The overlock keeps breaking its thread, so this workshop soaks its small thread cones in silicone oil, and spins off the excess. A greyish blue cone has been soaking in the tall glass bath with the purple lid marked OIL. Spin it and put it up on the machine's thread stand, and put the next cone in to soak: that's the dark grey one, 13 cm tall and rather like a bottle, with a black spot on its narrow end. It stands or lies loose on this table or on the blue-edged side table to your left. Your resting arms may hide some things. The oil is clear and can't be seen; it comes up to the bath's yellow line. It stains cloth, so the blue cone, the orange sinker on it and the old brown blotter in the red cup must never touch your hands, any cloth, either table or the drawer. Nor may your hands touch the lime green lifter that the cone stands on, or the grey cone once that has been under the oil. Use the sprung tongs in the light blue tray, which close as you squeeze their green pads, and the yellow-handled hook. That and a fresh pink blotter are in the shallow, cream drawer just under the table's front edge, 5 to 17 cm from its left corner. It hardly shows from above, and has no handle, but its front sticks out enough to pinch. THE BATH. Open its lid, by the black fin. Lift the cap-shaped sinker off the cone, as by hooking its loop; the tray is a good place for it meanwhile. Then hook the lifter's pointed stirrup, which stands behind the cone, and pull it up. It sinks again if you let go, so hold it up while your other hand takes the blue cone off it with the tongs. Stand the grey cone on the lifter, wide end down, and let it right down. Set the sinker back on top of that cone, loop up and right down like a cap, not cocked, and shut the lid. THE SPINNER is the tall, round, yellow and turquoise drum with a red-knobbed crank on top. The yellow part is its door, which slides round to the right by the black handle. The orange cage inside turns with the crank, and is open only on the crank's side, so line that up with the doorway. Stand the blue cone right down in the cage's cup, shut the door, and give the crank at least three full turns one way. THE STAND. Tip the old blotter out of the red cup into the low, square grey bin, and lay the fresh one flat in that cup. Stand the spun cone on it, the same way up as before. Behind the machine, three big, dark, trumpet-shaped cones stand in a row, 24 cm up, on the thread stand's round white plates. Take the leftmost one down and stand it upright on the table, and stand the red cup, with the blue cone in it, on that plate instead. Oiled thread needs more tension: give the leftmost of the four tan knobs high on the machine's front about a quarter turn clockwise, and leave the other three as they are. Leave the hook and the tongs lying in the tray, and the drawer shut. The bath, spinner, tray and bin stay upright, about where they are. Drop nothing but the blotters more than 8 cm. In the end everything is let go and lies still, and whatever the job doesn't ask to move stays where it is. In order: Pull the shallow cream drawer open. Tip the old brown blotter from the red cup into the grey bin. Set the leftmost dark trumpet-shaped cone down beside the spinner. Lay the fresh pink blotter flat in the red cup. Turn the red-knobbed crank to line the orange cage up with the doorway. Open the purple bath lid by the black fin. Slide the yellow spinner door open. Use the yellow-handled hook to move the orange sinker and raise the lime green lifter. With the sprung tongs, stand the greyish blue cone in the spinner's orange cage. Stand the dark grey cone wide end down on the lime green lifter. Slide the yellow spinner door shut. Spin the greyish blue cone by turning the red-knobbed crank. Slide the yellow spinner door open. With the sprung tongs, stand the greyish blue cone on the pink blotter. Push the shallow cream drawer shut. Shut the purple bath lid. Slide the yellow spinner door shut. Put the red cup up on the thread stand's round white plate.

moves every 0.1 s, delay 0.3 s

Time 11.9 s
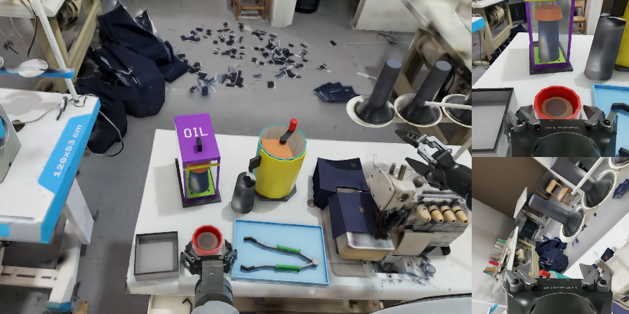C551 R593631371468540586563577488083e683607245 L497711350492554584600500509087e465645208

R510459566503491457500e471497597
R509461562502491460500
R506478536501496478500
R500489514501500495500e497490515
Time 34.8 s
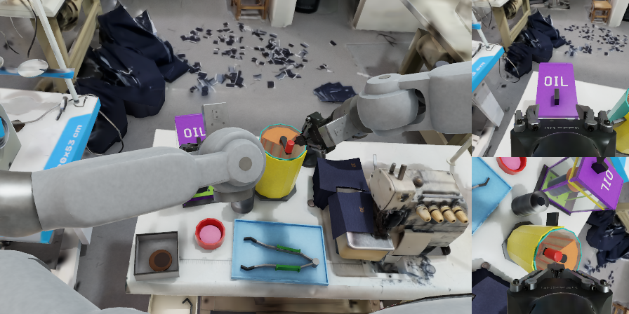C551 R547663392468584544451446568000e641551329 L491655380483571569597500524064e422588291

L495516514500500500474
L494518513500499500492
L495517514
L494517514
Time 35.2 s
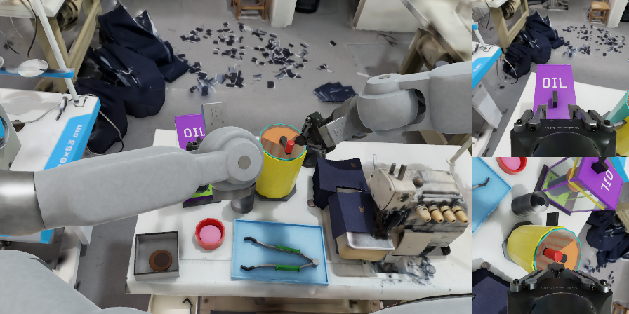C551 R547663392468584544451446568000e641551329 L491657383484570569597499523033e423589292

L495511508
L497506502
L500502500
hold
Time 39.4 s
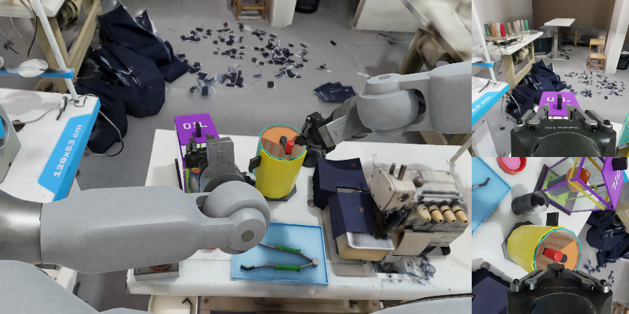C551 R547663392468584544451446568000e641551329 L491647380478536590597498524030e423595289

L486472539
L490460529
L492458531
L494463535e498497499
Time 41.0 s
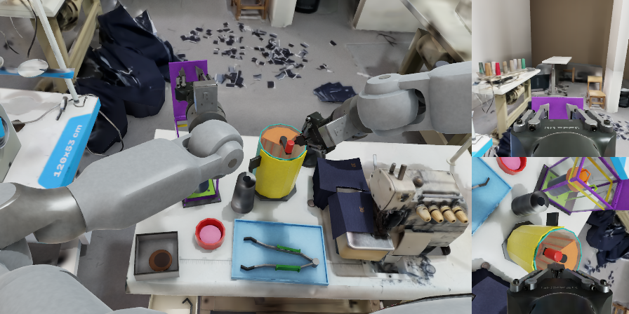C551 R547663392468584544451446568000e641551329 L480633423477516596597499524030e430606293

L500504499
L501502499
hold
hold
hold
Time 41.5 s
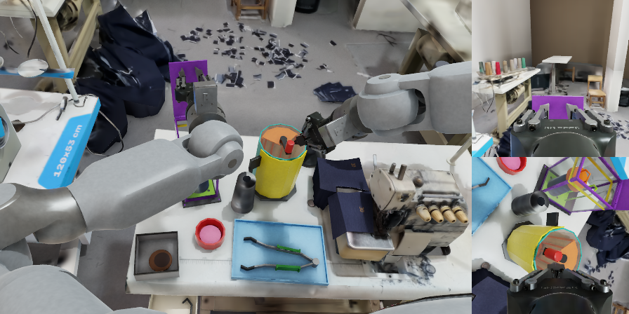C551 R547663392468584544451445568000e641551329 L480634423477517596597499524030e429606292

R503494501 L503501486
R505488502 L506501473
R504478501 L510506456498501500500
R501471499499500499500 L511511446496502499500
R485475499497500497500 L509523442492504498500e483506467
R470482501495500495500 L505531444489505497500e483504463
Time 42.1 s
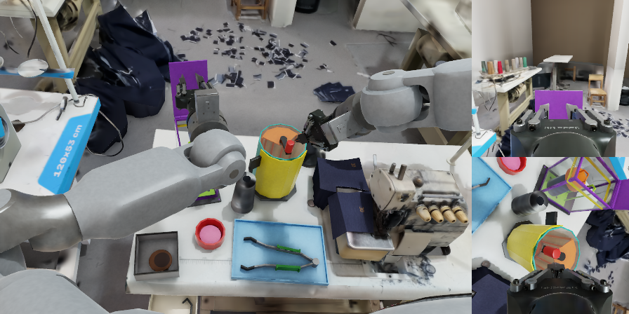C551 R548660392468584544450446568000e641549329 L481635416476518595597500524030e428606289

R459499502496500495500 L502533445488504497500
R458510507498501497500 L502532446488504498500
R463525502499503499500 L503534445487504498500
R469529502502506502500 L502536445487504497500
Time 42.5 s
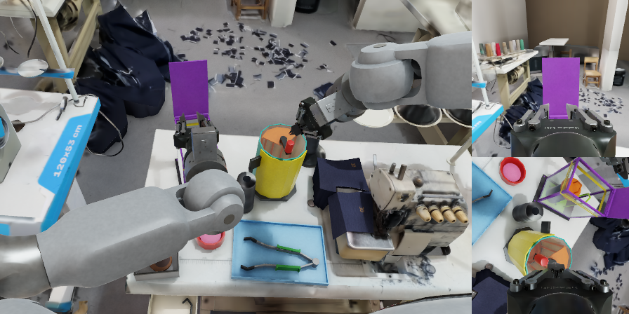C551 R540653391473588539448452571000e634545330 L483646393481531593598500520030e421607277

R477531498504507504500 L503534445488505497500e488491468
R482531496505508504500 L501535444487504498500e489491469
R488530498503506503500 L501534445487504498500
R491529500501504502500 L501533447488504497500
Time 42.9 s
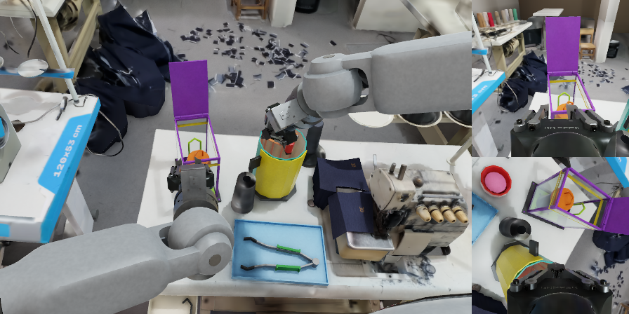C551 R526661392474587542453451573000e620552336 L484661371487548587599500515030e415601266

R497528510e487517504 L500536445487504497500
R498531513e485515503 L500536445487504498500
R502519511 L500535446488503498500
R503507505 L500536445487503498500
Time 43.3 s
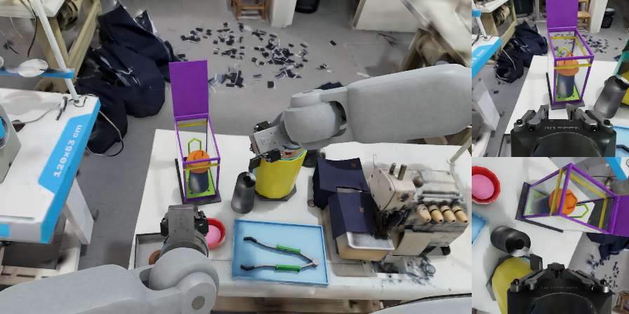C551 R521673392474584548461446574000e616564339 L484676349494564577600498510030e411596256

R501499502 L499536445487504498500
L499536445487504498500e497491486
L497537445487503498500e498494487
Re495493500 L496536447487503499500
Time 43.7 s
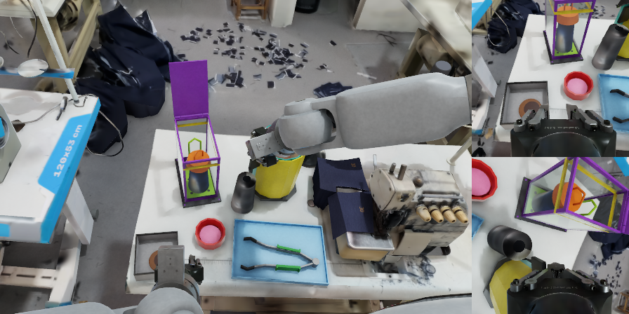C551 R521679395475584548461446575000e613567340 L484691326500577564600496505030e409590250

Re495492500 L495536448487503499500
L496537446487504498500
L494538445487504499500
L494538445487503499500
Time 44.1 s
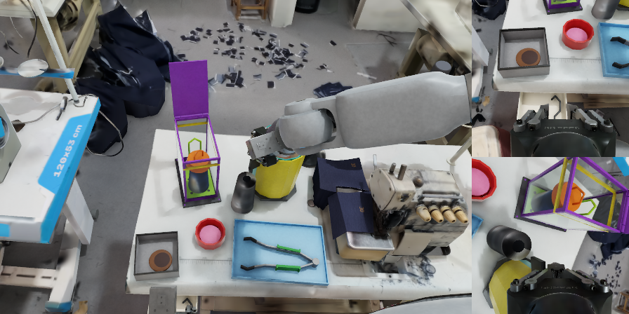C551 R521679395475584548461446575000e613566340 L485706304506588548600493501030e409588246

L497523468493502499500
L496508490
L499500501
hold
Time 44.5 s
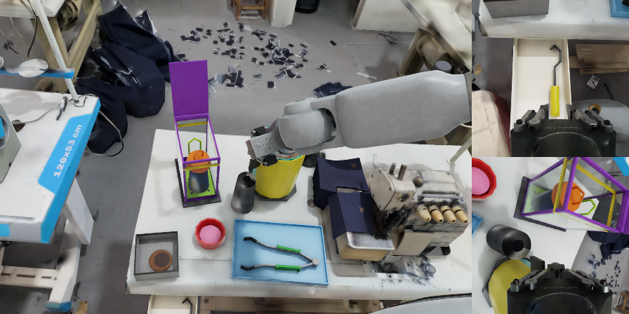C551 R521679395475584548461446574000e612565340 L485720283511594532599490497030e409589245

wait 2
R505500489 L500507503
R510500477 L501515506500499500500
R513501475 L501517507
R512500479 L500515508
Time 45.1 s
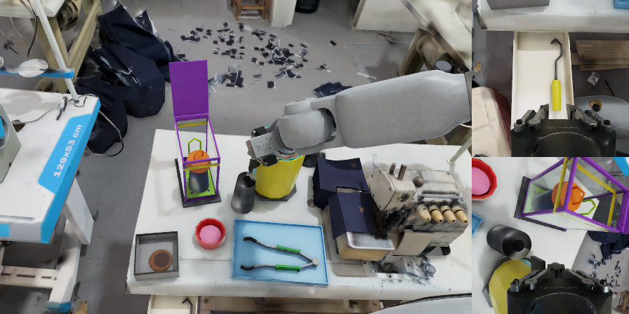C551 R521679395475584548461446574000e613565340 L484722281511594531599490497030e409590245

R511500485e506490498 L500514508
R511501489e503488498 L501514508
R511501491 L500508506
R512501491 L500502504
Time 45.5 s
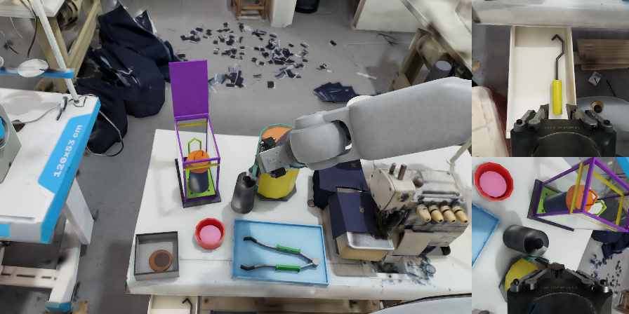C551 R526679386475584548461446574000e618564339 L485728283511595531599489497030e410595246

R513501492 L500500503
R513501494e502486498 L500500503
R515500494e500483497 L500500503
R517500495 L501499503
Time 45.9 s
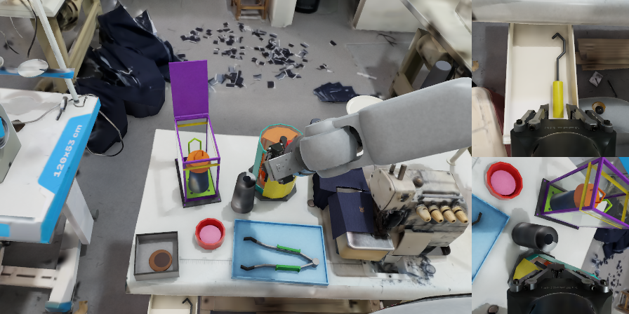C551 R530679383474584548461446574000e620560338 L485731284511595531599490497030e411598246

R527501495 L501499503
R537501496 L501500502
R543500503e521481490
R542500510e517479489
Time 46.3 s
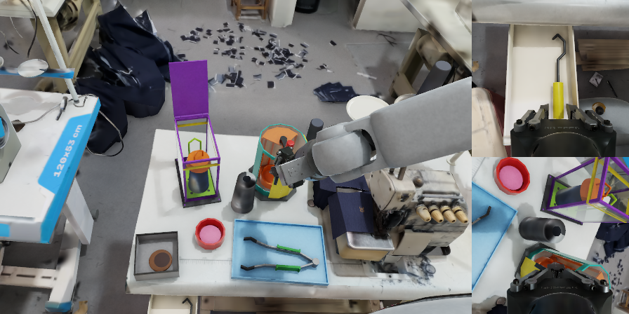C551 R536679380474584548461446574000e622555337 L485731284511594531599490497030e411598246

R535499516
R528500517
R519500515
R515500514e498491498
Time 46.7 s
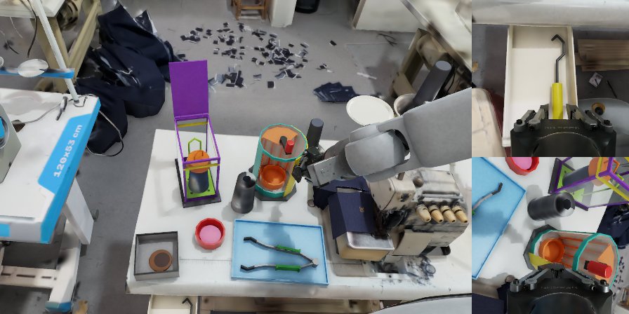C551 R551679382474584548461446574000e630550333 L485731285511594531599489497030e411598246

R508500508e495492500
R504499505
hold
hold
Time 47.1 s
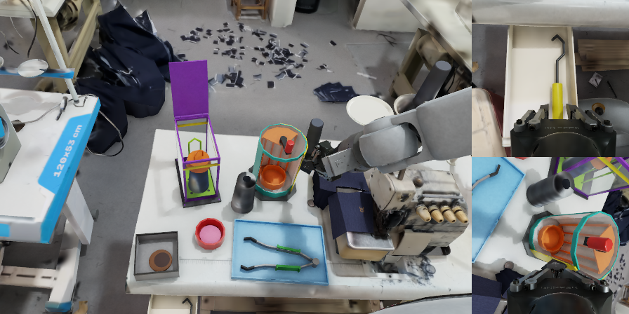C551 R557679387474584547461446575000e633547332 L485731285511594531599489497030e411598246

hold
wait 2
R501493492500500500540 L500500500500500501470
R502486484500500500540 L500500500500500501470
R502483470496502503540 L501499500500500500481
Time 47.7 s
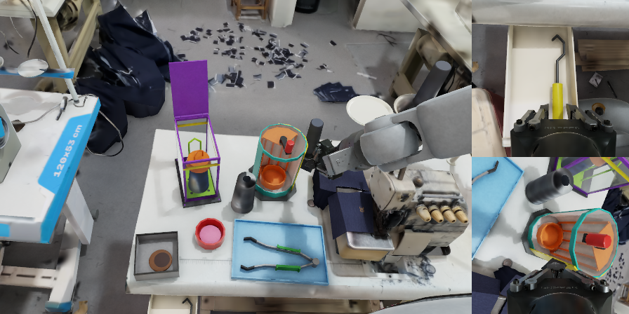C551 R558679388475584548461446574000e632546332 L485731285511594531599490497030e411598246

R502483461492504507540e521483484 L500499500500500499483
R495505455486507512527e522503491 L500491494500500500483
R489528453482510515515 L498483488500500501483
R487540450480511516500 L502465487
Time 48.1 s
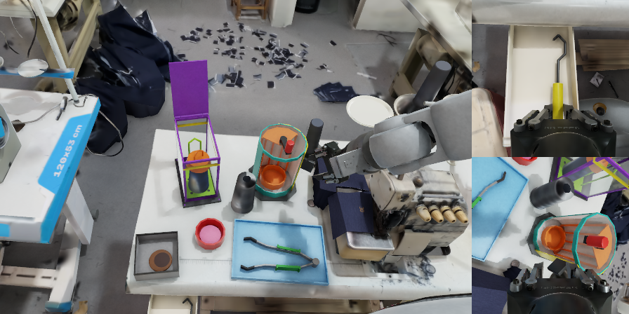C551 R559674380473585545464448577044e637544329 L485731285510595531599490498018e411598246

R486539451480511517500 L502451492
R486539453480511517500 L504441506505504501490
R487539454479511516500 L504437517511509504490
R487540453479511516500e522556490 L502451528518516508490
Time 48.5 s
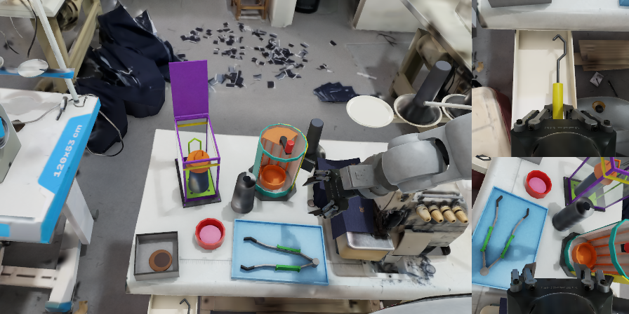C551 R555684361460587528486464592065e645552327 L484721282509595531600491498018e409590245

R487539454480512516500e521559486 L501466536524521512490
R494525471488508509500 L495478534524522514490
R499509490496502502500 L495482534524522514490
R498499501 L492482536525522516490
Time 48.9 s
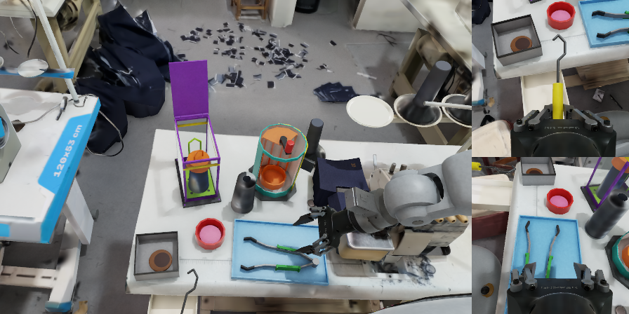C551 R549699342442581510507492599065e653570325 L483699293507586550598504479018e407577244

L492482535524522517490
L493479536524521518490
L494475538524520519490
L497470540524520520490
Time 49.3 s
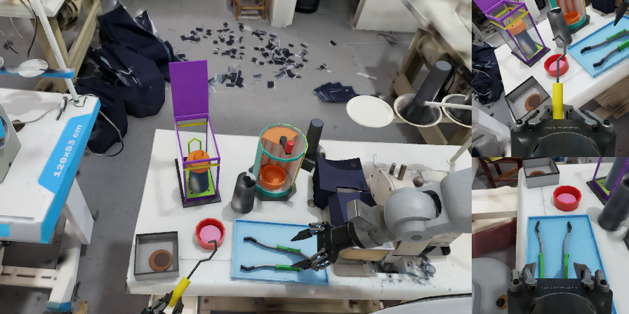C551 R548703337439579507511499599065e655578323 L483688310513563577581538455018e407578244

L498466541524520521490
L499463541524519523490
L501461541524517524490
L501466534520514520490
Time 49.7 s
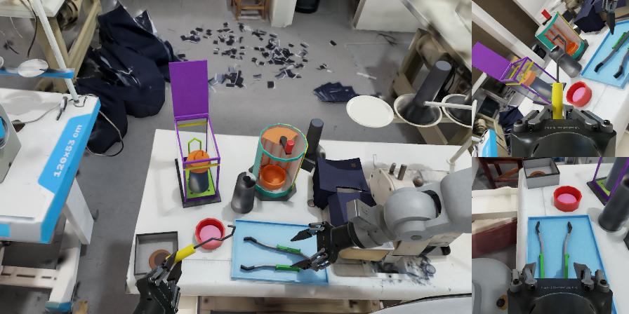C551 R548703337439579507511500599065e655578323 L483675326525538589550574455018e407577244

L500472527516511516490
L500475524514510515490
L501475525514510515490
L502468532518513519490
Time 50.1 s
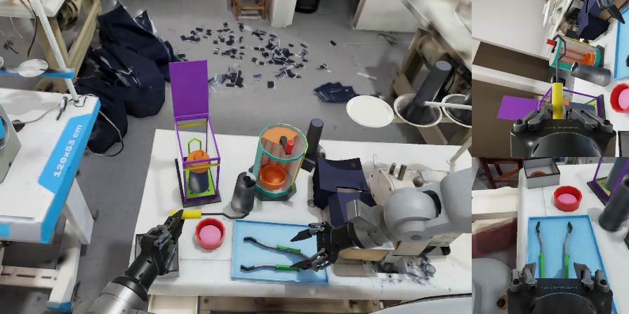C551 R548703337439579507511500599065e655578323 L485660341539519590514596474018e407574244

L503461538522516523490
L500461542524516525490
L499466542523515526490
L498472542522513528490
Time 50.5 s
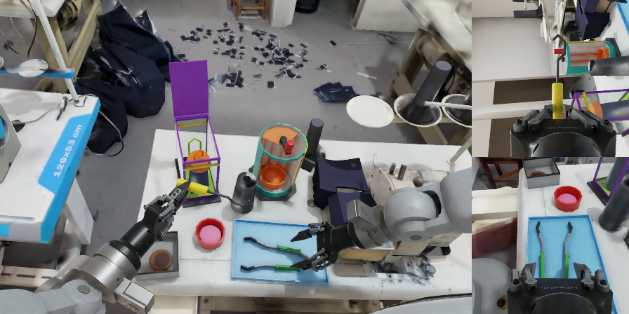C551 R548703337439579507511500599065e655578323 L488647352552509585486599498018e407573244

L497475543522512528490
L495482542521511529490
L493486542521509530490e503530510
L492491541520507530490e505533511
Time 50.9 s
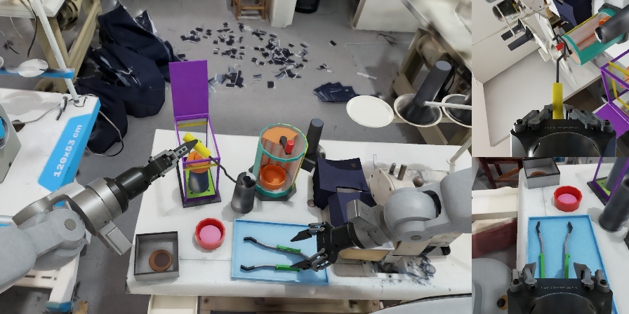C551 R548703337439579507511500599065e655578323 L489634368568508573452580536018e407576245

L491496541521506532490
L490495542520506531490
L492494540519507530490
L494494524511503517490
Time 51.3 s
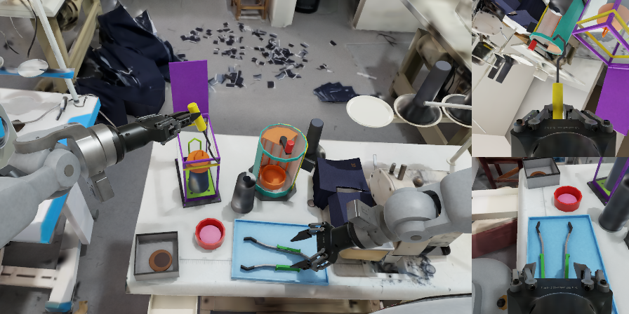C551 R548703337439579507511500599065e655578323 L489630383573521566432537564018e409586250

L497497508503500503490
L499503500
L499504500
L500504499
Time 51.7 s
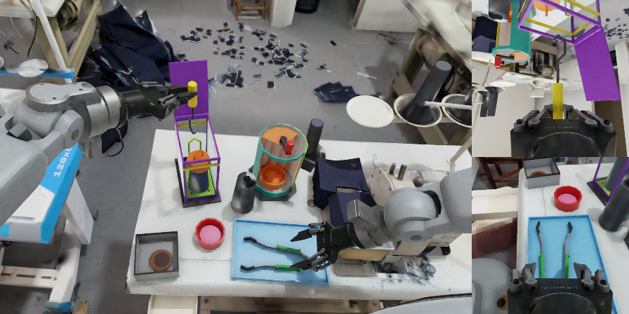C551 R548703337439579507511500599065e655578323 L486628395569530566431500572018e411593258

L500503499
L500502499
hold
hold
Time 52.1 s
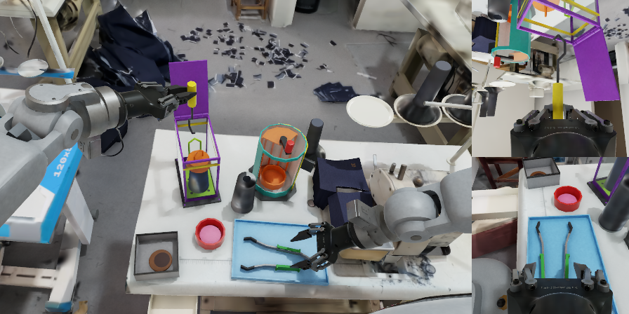C551 R548703337439579507511500599065e655578324 L486628395569530566431500572018e411593258

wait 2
R499507501 L500513500
R498515501 L499525500
R497517502 L499532499498500499490
R496515503 L498528500
R495513503 L499524500
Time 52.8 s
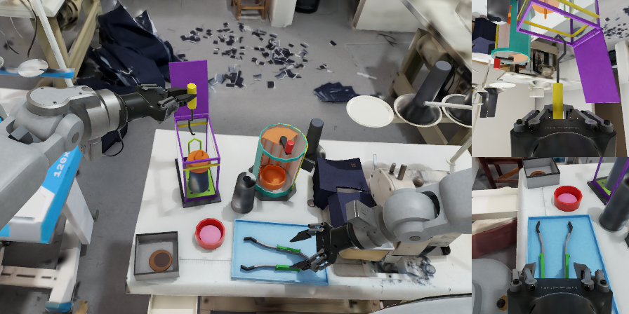C551 R547705337439579507511500599065e655579324 L486631395569530566431499572018e411594258

R495513502 L500523499
R497508502e498509499 L503513497
R499503502e501505498 L505505494
L508499492
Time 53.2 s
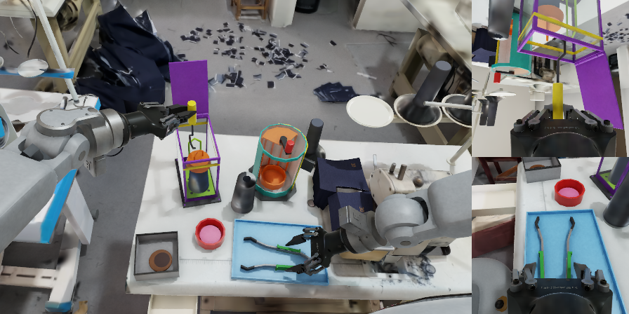C551 R546711337439579507511500599065e652583325 L486642395569530565431501573018e412598259

L509499491
L507494493
L505489496
L502485499
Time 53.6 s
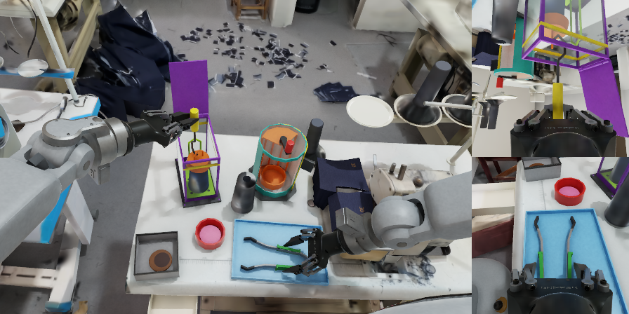C551 R545712338439579507511500599065e651585325 L488645392569530566431501572018e412598258

L501481501
L500475502
L501471502
L501463502
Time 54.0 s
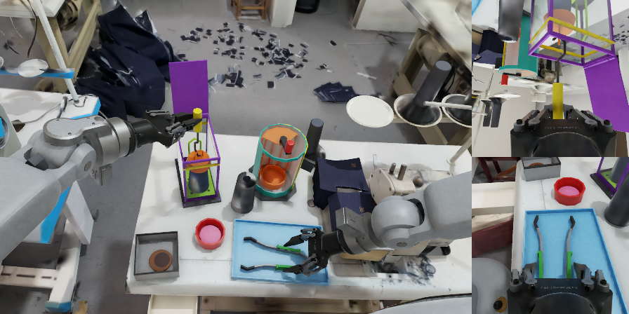C551 R545712338439579507511500599065e651585325 L489642390569531565431502572018e411595256

L501458501
L501456501
L502457500
L503473500
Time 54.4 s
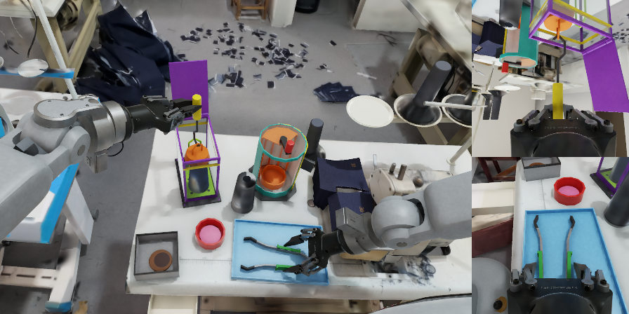C551 R545712338439579507511500599065e651585325 L489631391569531565431502572018e410592255

L502488500e500503498
L502498499e501505499
L502497500
L502497500
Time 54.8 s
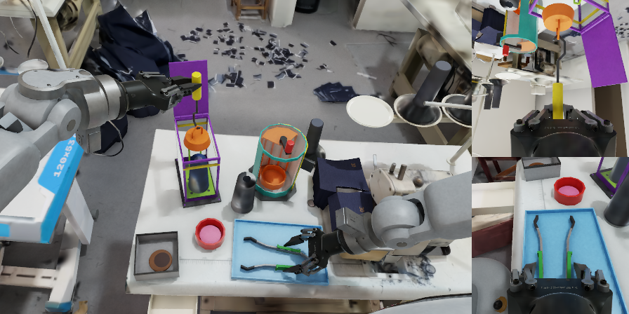C551 R545712338439579507511500599065e651585325 L489619391569531566431501572018e409588254

L502497500
L501498500
hold
hold
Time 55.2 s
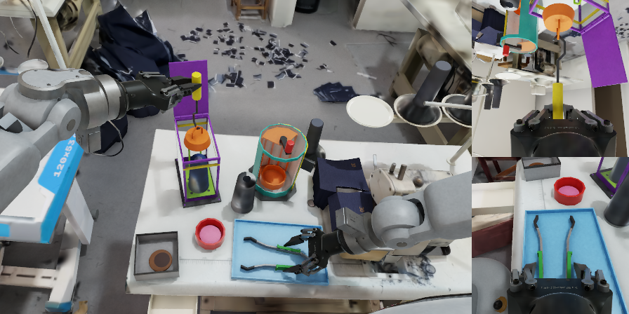C551 R545712338439579507511500599065e651585325 L489619391569531566431501572018e409589254

hold
hold
hold
R500500500500500500481
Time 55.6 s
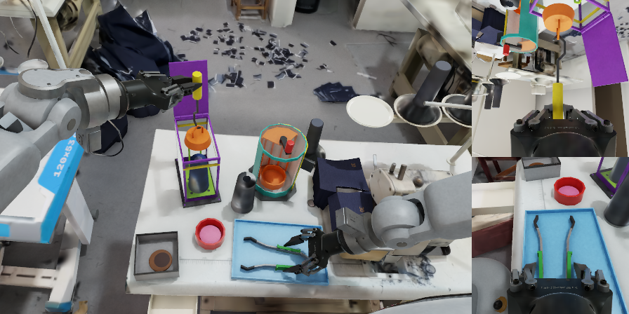C551 R545712338439579507511500599065e651585325 L489618391569530566431501572018e409589254

R500500500500500500481
R500500500500500500486
R501500500500500500495
hold
hold
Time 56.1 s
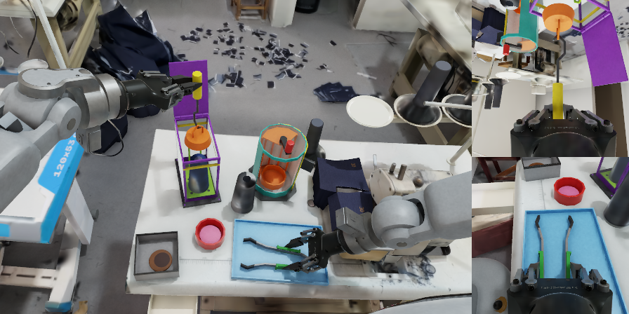C551 R545712338439579507511500599051e651585325 L489618391569530566431501572018e409589254

R500500500500500500506
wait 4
R500489500
R500477500
R500466503500503501500
R502461504501506502500
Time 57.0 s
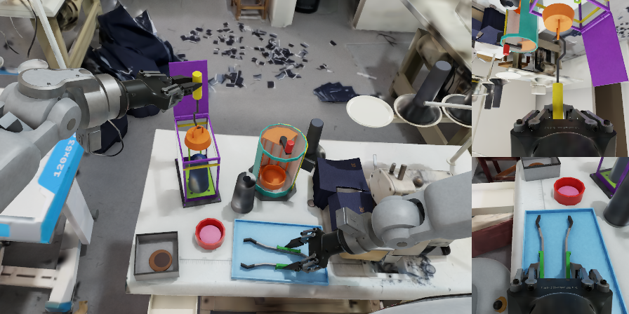C551 R545712338439579507511500599051e652584325 L489618391569530566431501572018e409589254

R509455511502516503500e535490471 L511501490497499500490
R514451516502524504500e542495461 L522503481494499500490
R517447516502527506500 L538503467491500501490
R517446515502528506500 L545504460489499501490
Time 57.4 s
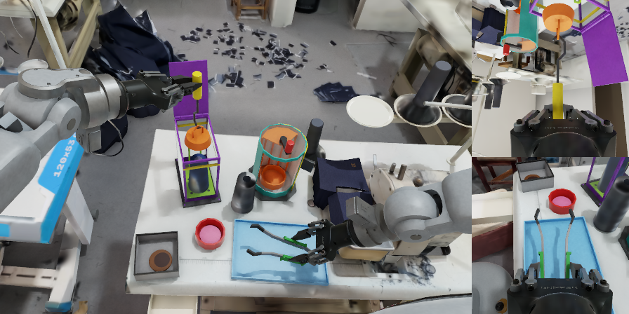C551 R548699340440579513519499598050e659578320 L489618391569531566430502572018e409589254

R518445517502529505500 L552510454493499502490
R517445517502528505500e521503468 L552518454496499503490
R508466509502515504500e512505480 L550531453499500503490
R499487500501503502500 L546536456503500503490
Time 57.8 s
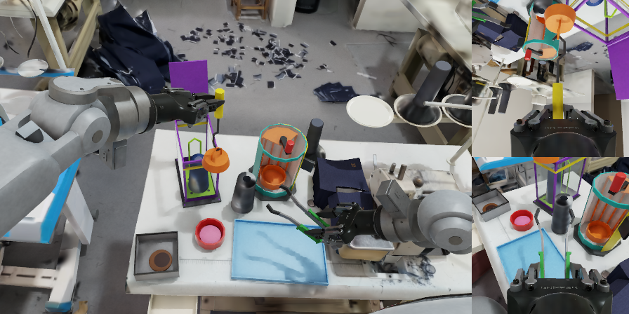C551 R557680348446575539558499582050e673577306 L503621379566540564428510568018e409586251

R498498499 L538543453505500501490
L531542451506501500490
R498498500 L515544446504504498490
L503540444505505495490e497485482
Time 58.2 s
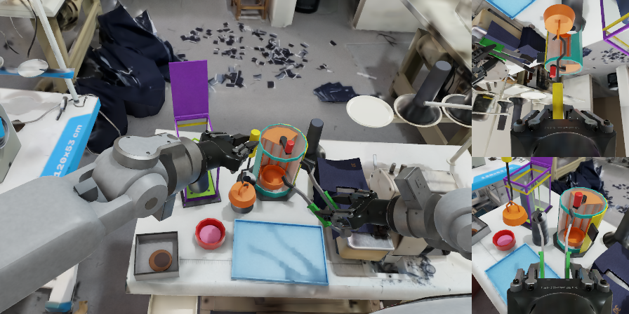C551 R560669352452572550572500569050e678577299 L521633363562541567425504566018e409587250

L492541455503504497490e498490486
L490540466501503497490
L492536484
L495540492
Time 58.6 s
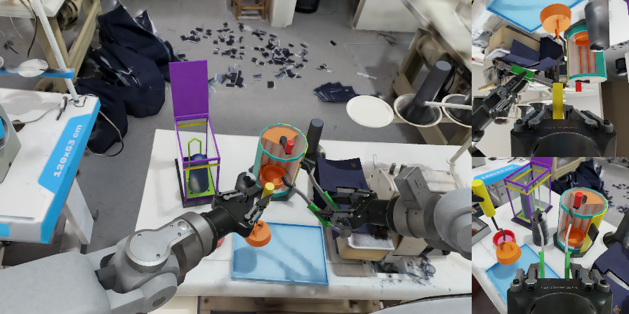C551 R560668351452572550572500569050e678577299 L527649343567532567429501571018e408587245

L497530498
L497525499
L498519500
L499517499
